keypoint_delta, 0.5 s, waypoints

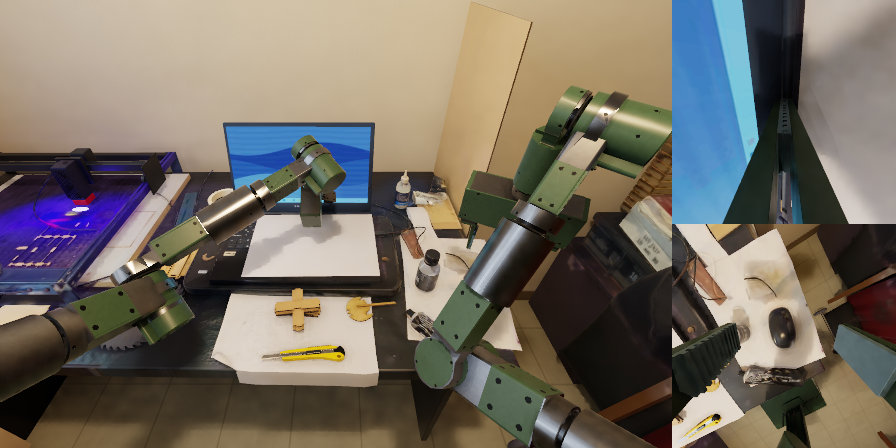R 287 402 410, 14 96 23, 86 0 -50, 86. L -57 510 667, 0 87 50, 1 50 -87, 0. Base. Head 0 40. Camera 559, 0 64 77, 100 0 0

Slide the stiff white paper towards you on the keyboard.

R500500500500500500500500500 L502501491501500500501500500 B500500501
